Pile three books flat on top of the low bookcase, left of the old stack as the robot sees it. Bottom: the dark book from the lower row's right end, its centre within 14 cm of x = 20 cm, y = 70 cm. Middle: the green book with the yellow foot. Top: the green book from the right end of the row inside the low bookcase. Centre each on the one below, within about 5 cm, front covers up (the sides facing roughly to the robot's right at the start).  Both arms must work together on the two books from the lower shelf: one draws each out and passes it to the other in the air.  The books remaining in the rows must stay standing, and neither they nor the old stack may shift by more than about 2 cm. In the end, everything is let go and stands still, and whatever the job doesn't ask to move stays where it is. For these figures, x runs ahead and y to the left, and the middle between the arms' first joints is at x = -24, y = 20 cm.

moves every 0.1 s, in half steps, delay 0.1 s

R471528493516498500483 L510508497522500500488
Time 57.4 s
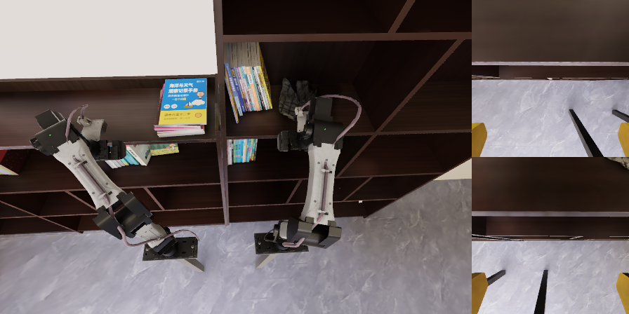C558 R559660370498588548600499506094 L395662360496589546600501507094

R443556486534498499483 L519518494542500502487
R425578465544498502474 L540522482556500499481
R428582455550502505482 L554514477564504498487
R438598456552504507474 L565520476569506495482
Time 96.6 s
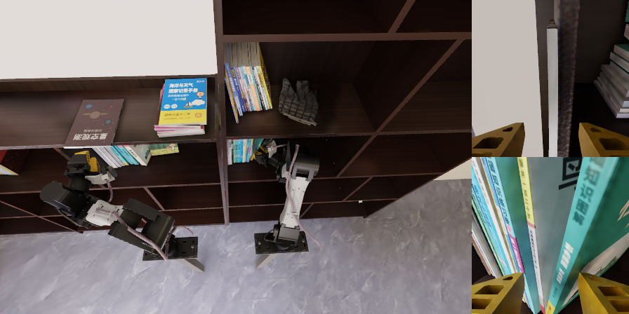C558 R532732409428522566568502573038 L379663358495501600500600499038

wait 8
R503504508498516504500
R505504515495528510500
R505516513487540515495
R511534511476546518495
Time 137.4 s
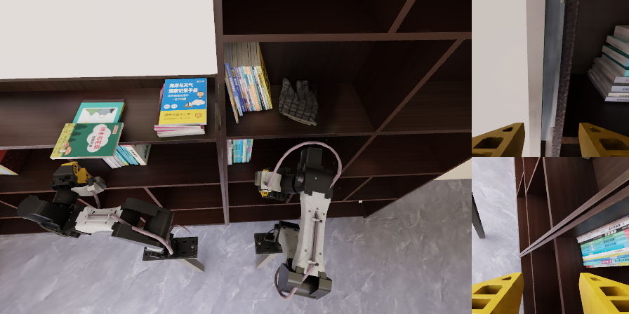C558 R527673336435569532506462592040 L375662347495504600506600496037

L506512503499502506500
L506514503
L506510505
L504502504
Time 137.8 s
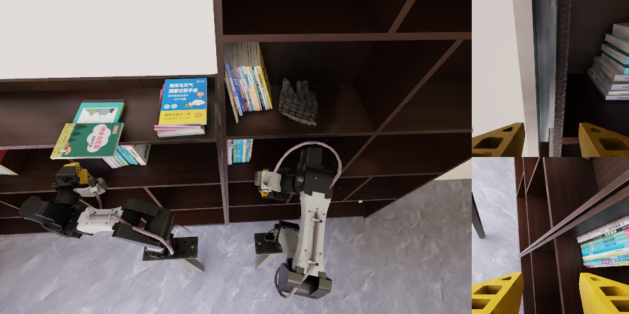C558 R527673336435569532506462592040 L375663347495504600502600496037

hold
hold
L503502514
L505504527
L504504545
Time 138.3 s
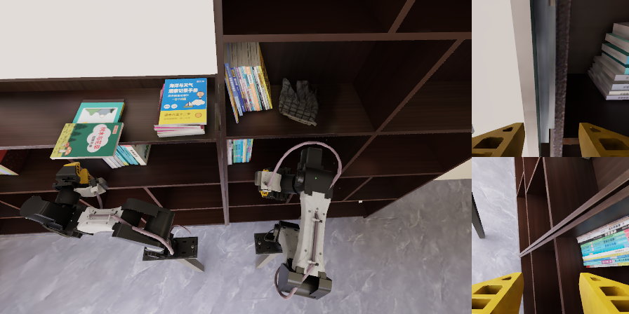C558 R527673336435569532506462592040 L376663348495504600501600496037

L497506556
L490506561499498494500
L484510559499496490500
L481506546499494490500
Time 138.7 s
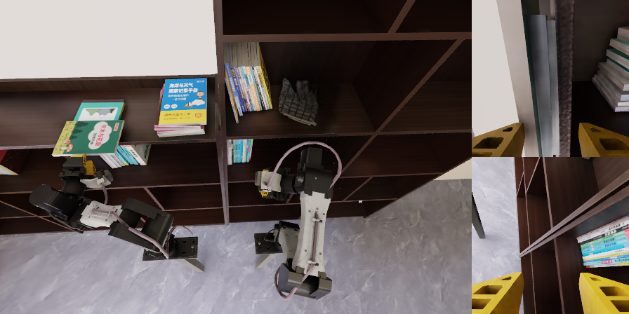C558 R527673336435569532506462592040 L378663356498504600497600496037

L482500538499494492500
L482496536501496494500
L483494534
L483494531
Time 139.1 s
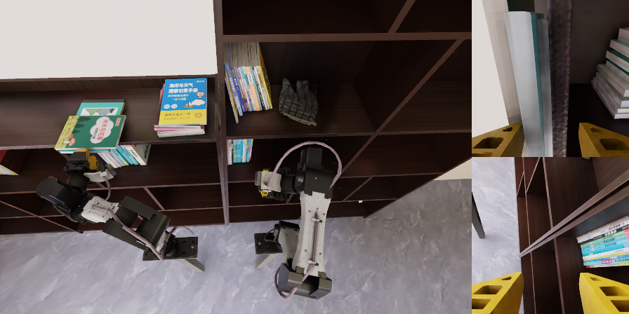C558 R527673336435569532506462592040 L377665362496504600499600496037

L486492525
L488490525
L488490525
L487490527
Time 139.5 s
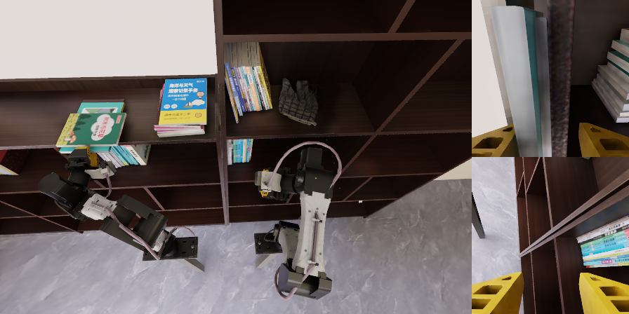C558 R527673336435569532506462592040 L377665364496504600500600496038

L488492523
L488492517
L489492515
L489492513
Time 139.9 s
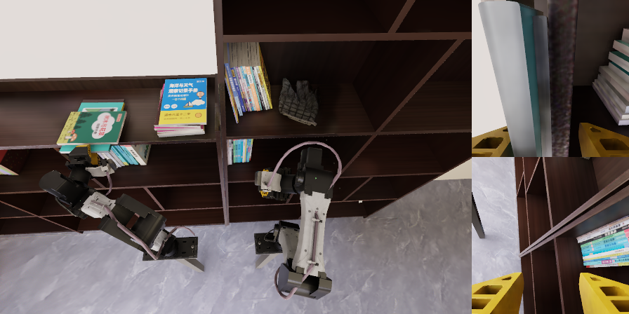C558 R527673336435569532506462592040 L377665366496504600500600496038

L489492513
L491492511
L493494509
L495494506
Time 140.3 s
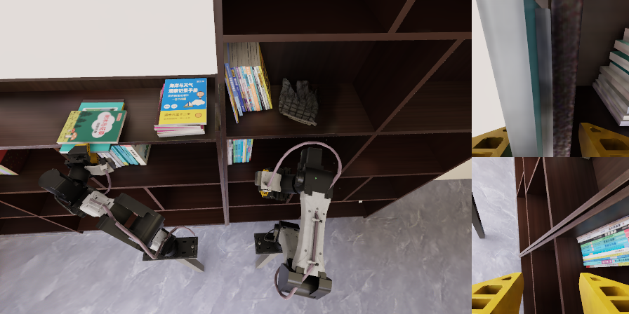C558 R527673336435569532506462592040 L376664367496504600501600496038

L498496504
hold
hold
hold
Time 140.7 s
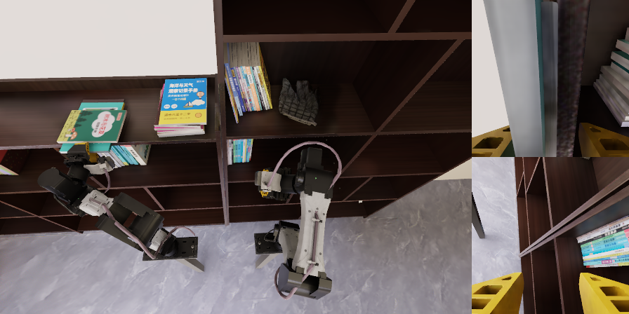C558 R527673336435569532506462592040 L375664368496504600502600496038

R500500500500500500511 L501498474
R500500500500500500511 L503498448
R500500500500500500520 L507496422500500500508
R500500500500500500515 L519496407500504502508
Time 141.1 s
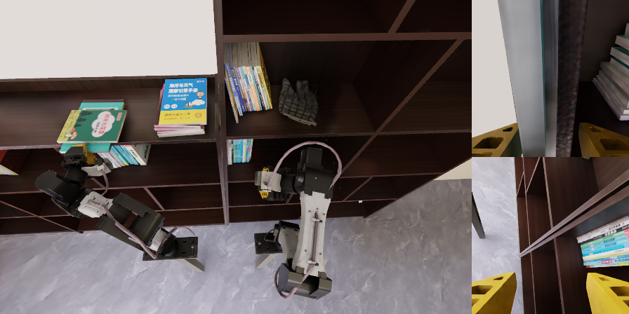C558 R527673336435569532506462592054 L373663364494504600502600496040

R500500500500500500507 L528500414500508502500
R500500500500500500515 L531506427500510502535
R500500500500500500515 L532508439498510502535
R500500500500500500507 L531508449500510502515
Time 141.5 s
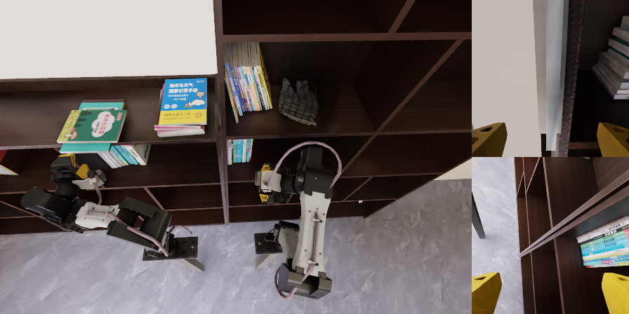C558 R527673336435569532506462592076 L373661351492504600504600496071

L528502457501508508500
L526500464501508508500
L525504472499508506500
R500500500500500500515 L522500476501506508515
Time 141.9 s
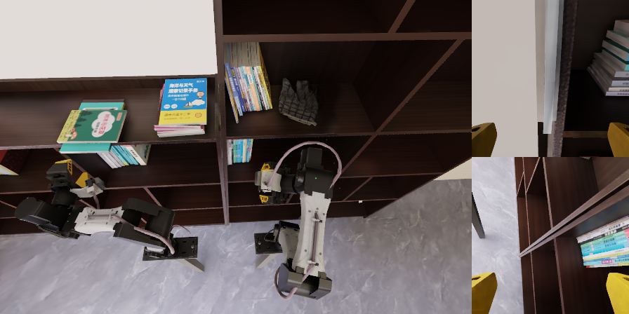C558 R527673336435569532506462592080 L374662345493505600506600496079

R500500500500500500515 L518488478503506512515
R500500500500500500507 L516486475503504512507
L518488476501506508500
L516486477501506510500
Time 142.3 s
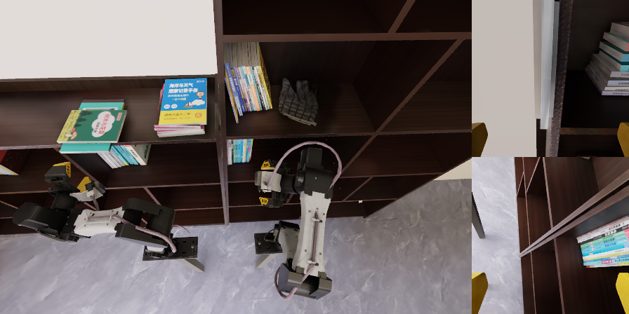C558 R527673336435569532506462592094 L375663342494505600507600496093

L516482483502506518500
L515484487502504518500
L515490491503504512500
L515490491503504510500
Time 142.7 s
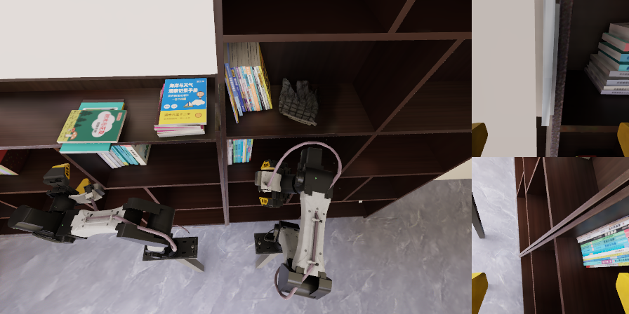C558 R527673336435569532506462592094 L375662341494505600505600495093

L515490491501504508500
L515494491502504504500
L511490495501504510500
L506490497501502510500
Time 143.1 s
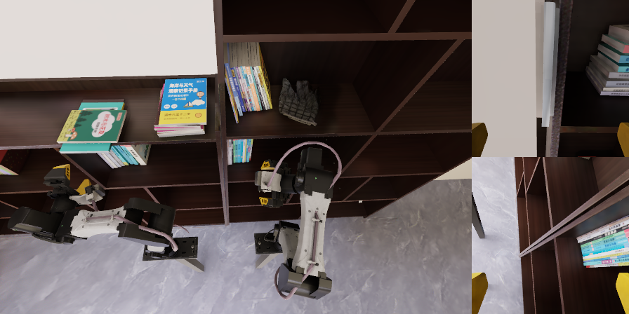C558 R527673336435569532506462592094 L376662340495505600506600495093

L504494498
hold
hold
hold
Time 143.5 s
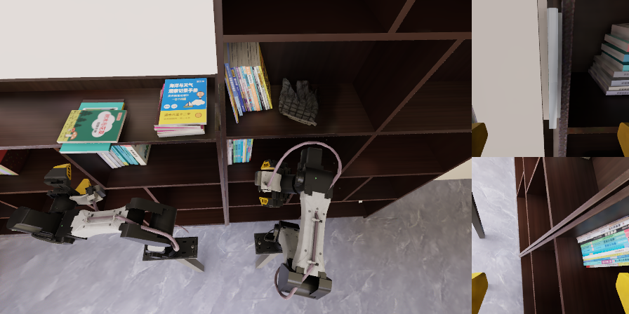C558 R527673336435569532506462592094 L377660340496504600500600496093

hold
hold
hold
hold
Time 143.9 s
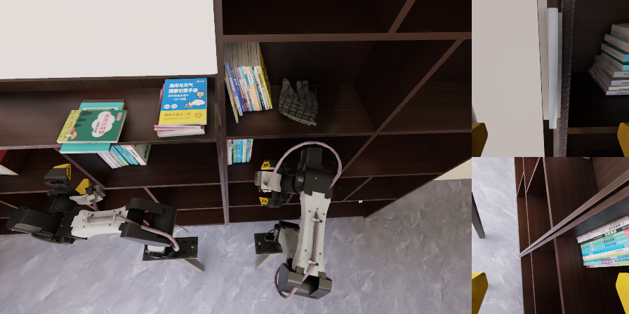C558 R527673336435569532506462592094 L377660340496504600500600496093

hold
hold
hold
hold
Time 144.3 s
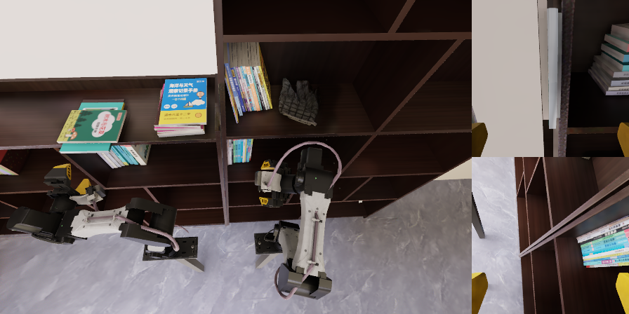C558 R527673336435569532506462592094 L377660340496504600500600496093

hold
hold
hold
hold
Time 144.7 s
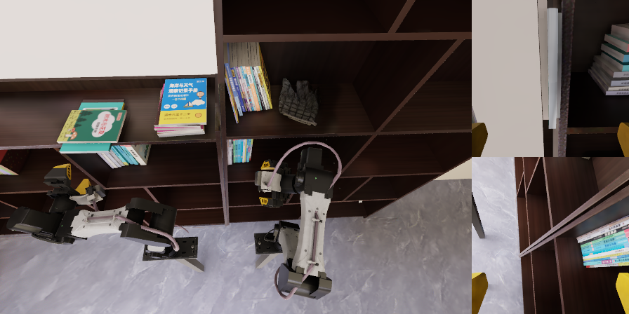C558 R527673336435569532506462592094 L377660340496504600500600496093

done
